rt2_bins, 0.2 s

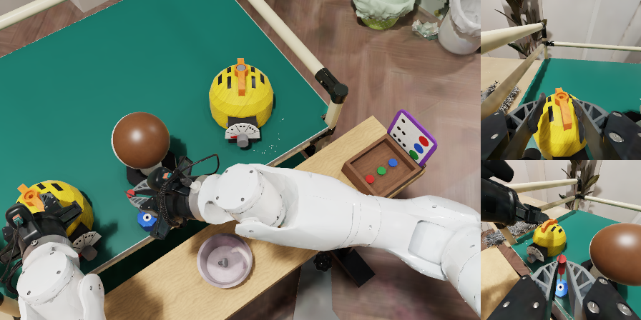R 516 89 150, 64 55 -54, 66 -75 0, 15. L 596 253 141, 85 3 -52, 7 -100 5, 44. Camera 141 101 964, 36 -23 -90, -54 -84 0

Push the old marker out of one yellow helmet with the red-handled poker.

0 128 128 128 128 128 128 255 127 128 129 128 128 128 123
